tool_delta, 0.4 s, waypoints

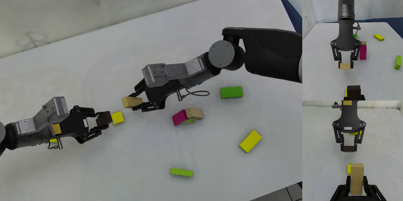R -37 904 252, -78 57 -24, -30 -1 95, 25. L -125 911 204, 81 52 27, 31 0 -95, 28. Camera 980, 0 96 27, 100 0 0

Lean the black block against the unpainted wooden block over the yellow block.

R498493517503508499489 L491495505502508499489
